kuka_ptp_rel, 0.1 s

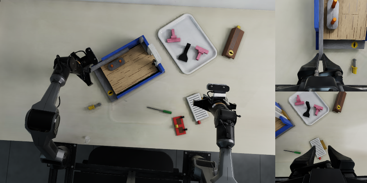R joints -5 74 -47 2 46 -5, 281 -319 156, 40 0 -92, -2 -100 0, 41. L joints -5 114 -73 -17 49 61, 385 218 58, 12 -22 -97, -83 -56 3, 12. Camera 127 -26 1315, 14 1 -99, 7 -100 0

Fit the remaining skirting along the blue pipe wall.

R: GRIP(41.7)
L: PTP_REL {A1 -0.48, A2 0.38, A3 -0.66, A4 0.13, A5 0.13, A6 -0.61}
L: GRIP(0.0)
